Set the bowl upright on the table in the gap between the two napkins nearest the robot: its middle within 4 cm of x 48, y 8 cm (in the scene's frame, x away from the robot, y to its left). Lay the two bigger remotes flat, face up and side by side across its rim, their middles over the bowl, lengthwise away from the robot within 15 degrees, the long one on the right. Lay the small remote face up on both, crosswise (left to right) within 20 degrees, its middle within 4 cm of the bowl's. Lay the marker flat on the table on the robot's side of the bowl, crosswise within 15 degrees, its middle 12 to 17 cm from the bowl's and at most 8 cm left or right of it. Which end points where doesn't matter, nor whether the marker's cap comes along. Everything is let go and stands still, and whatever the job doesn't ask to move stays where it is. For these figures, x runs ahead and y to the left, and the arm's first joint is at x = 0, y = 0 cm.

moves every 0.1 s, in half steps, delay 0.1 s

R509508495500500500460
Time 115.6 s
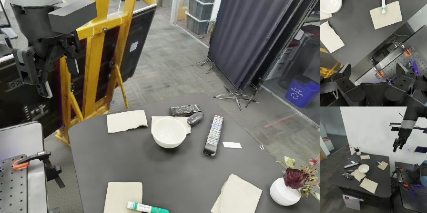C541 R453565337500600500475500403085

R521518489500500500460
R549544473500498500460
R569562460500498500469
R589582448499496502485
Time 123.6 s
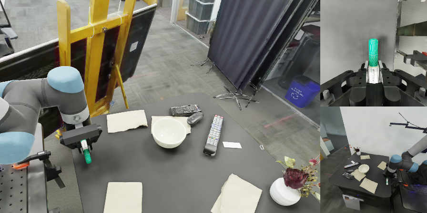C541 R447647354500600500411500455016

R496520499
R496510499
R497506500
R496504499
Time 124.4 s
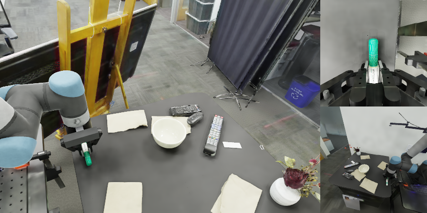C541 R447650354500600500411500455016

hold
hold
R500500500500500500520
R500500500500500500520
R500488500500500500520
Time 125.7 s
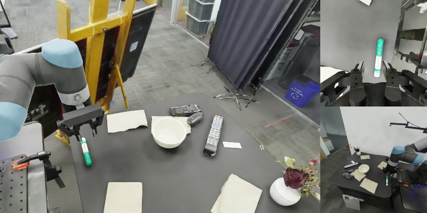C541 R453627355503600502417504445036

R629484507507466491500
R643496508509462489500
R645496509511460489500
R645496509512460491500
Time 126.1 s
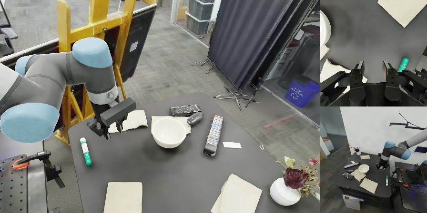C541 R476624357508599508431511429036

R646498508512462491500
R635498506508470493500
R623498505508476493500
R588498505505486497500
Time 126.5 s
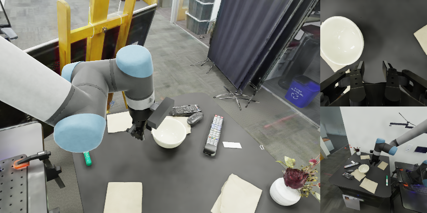C541 R501624358510598517449519416036

R560498501504490498500
R526500500
R512500497
R502500497
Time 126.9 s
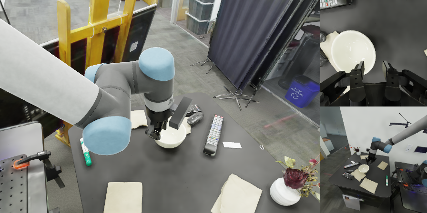C541 R510624359510598519454522414036

R502500497
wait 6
R503510500
R506522502
R509550505
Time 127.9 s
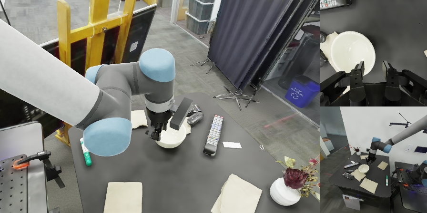C541 R511625359510598519454522414036

R511568509
R507568511
R503556512
R500538510
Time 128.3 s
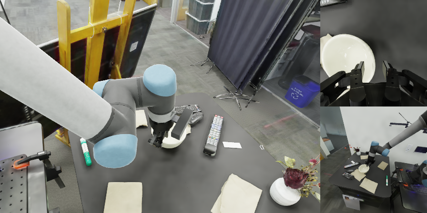C541 R513635360510598519454522414036

R498530509
R498518506
R498514506
R498508503
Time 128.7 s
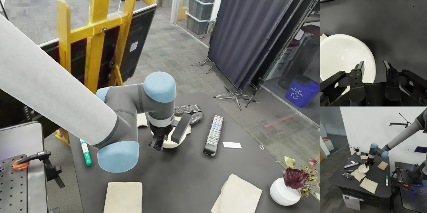C541 R513640361510598519454522414036

R498504503
hold
hold
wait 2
R499502502500500500464
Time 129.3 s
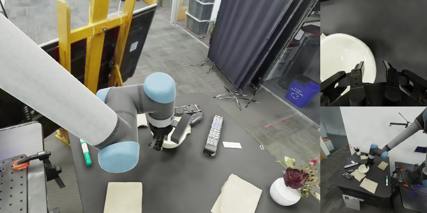C541 R513641361510598519454522414036

R500500500500500500464
R498498499500500500467
R498496499500500500482
R500488500500500500493
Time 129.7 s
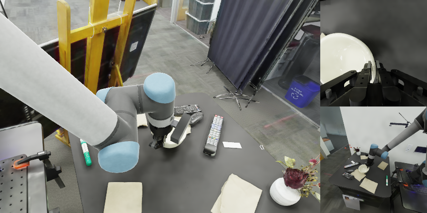C541 R513641361510598519454522414007

R503482500500500500493
R503464500500500500493
R503450500
R504450501
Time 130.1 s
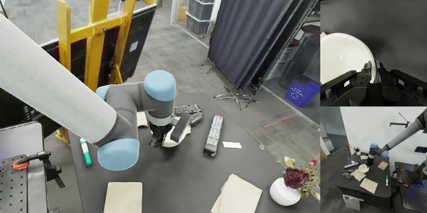C541 R512638361509598519454521414007

R506462499
R507478501
R506484499
R507490501
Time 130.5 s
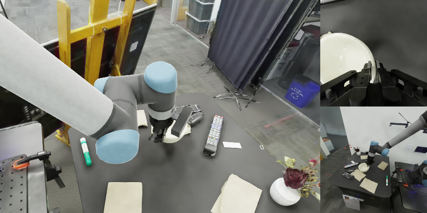C541 R512634361509598519454521414007

R506490499
R506492499
R504492501
R503494500
R503496500
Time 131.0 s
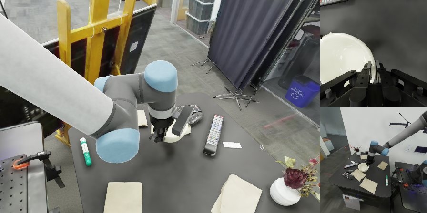C541 R513633361510598519454521414007

hold
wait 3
R484500498
R467500497
R428500494
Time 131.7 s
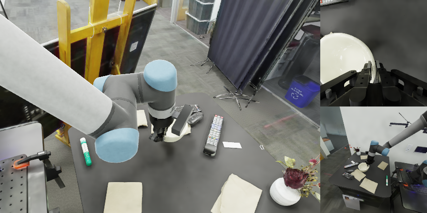C541 R512632361510598519454522414007

R402500495
R380500495
R377500495
R375504494
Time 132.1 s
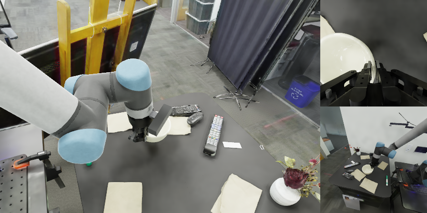C541 R495632360510598519454522414007

R378508493
R401524496
R424534496
R460540499
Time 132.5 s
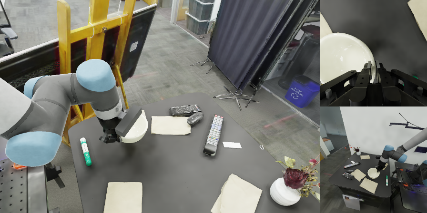C541 R475634359510598519454522414007

R477536500
R493528502
R492522501
R494512501
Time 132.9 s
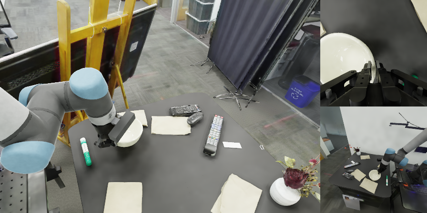C541 R472639359511598519454522414007

R493508499
R494506501
R494506501
R494504501
R496504499
R497502500
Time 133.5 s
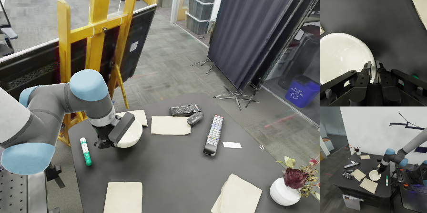C541 R472640359510598519454522414007

hold
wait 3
R500500500500500500523
R500500500500500500523
R497486498500500500523
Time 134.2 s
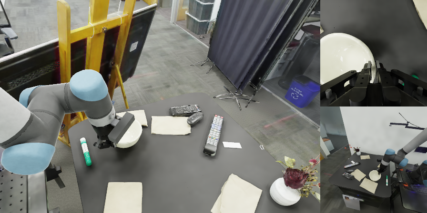C541 R471641359510598519454522414013

R497474495500500500511
R502444497
R512426501500498500500
R545430530497490500539
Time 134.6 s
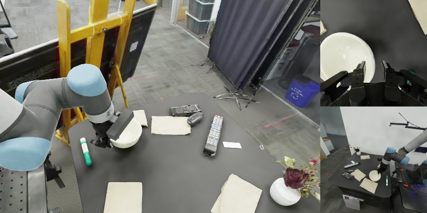C541 R471635358510598519454521414030

R569450554494482501539
R597478584493472502536
R601492592492468504524
R608504599490462503511
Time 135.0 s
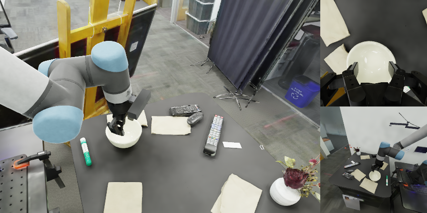C541 R484627368507598517465518408063

R608506599489460501500
R609506598489456501500
R609506598488456503500
R608506599488456503500
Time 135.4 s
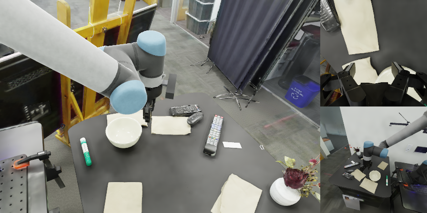C541 R503627386502599511489511401069

R608508599487458500500
R608508599488460499500
R607508597488464499500
R596512588493470499500
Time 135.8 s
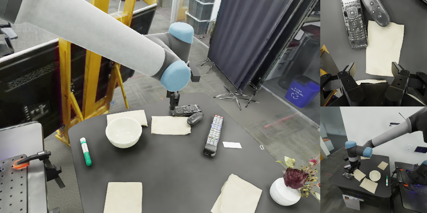C541 R523628404500600504515504401069

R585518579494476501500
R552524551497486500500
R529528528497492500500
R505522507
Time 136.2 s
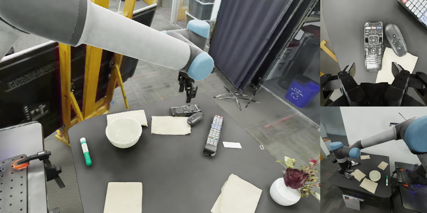C541 R537631417500600501528501404069

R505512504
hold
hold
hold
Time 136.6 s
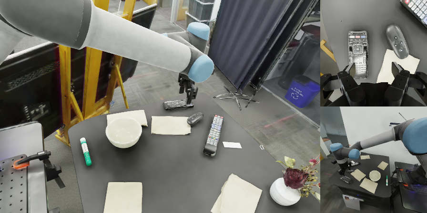C541 R537632417500600500529500404069

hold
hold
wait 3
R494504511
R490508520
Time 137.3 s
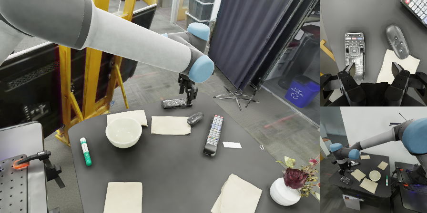C541 R537633417500600500529500404069

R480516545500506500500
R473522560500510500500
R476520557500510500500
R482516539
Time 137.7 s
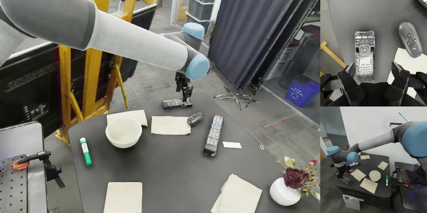C541 R534636425499600500526500403069

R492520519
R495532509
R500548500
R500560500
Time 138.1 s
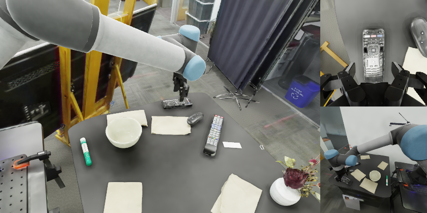C541 R532640429500600500524500403069

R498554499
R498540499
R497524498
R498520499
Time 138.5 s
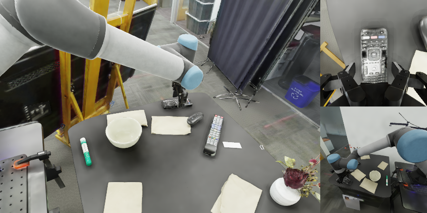C541 R532648429500600500524500403069

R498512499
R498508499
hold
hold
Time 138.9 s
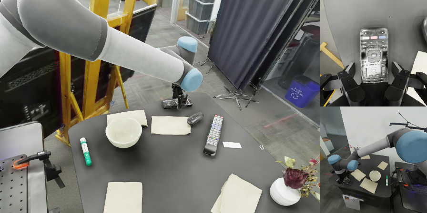C541 R532650429500600500524500403069

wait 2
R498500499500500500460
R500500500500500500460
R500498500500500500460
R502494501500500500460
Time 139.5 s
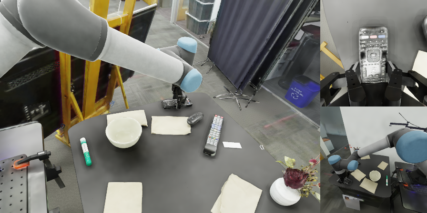C541 R532650429499600500524500403049

R500484500500500500460
R500474500500500500460
R501448498501500498460
R501426498
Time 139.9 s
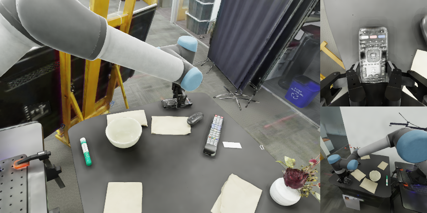C541 R532648429499600500524500403048

R497410495
R491410488
R482418478
R476428469
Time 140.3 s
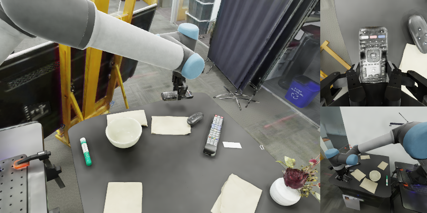C541 R530635427499600500524500403048

R478448470
R483460476
R493476487
R498484493
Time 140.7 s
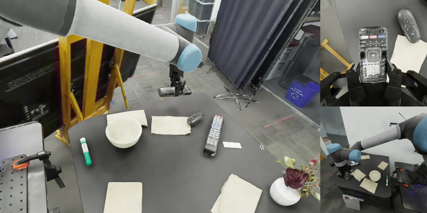C541 R526628423499600500524500403048

R504490498
R504490498
R504490498
R503492500
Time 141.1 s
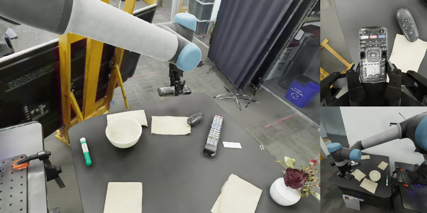C541 R526627423499600500524500403048

R502496501
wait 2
R489498491
R479498481
R449500458500494500490
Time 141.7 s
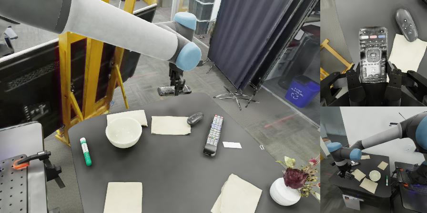C541 R525626422500600500524500403048

R429500442500490500490
R404500422500482500490
R397498414500480500490
R389500408500478500490
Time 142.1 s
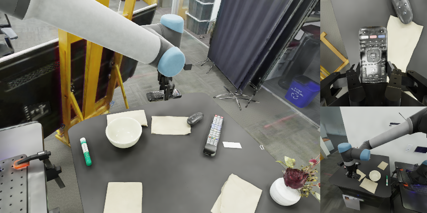C541 R512626411500600500531500405048

R389500408500480500490
R389502408500482500490
R389502408500484500490
R397508414500492500490
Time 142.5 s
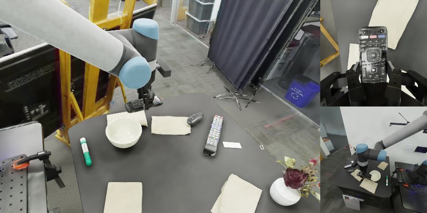C541 R492626394500600500543500410048

R405514420
R434526445
R456534463
R481534485
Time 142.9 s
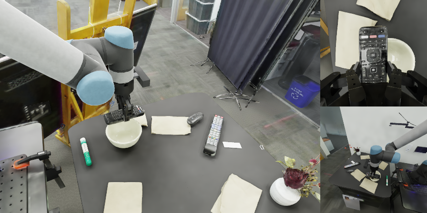C541 R476629382500600500545500411048

R489532491
R497524498
R497520498
R497512498
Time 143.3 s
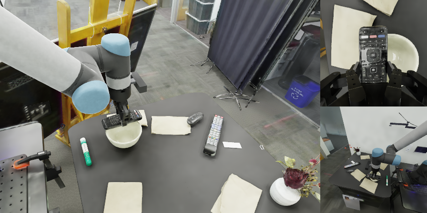C541 R475633380500600501545500411048

R496510499
R496508499
R496508499
R496508499
R496508499
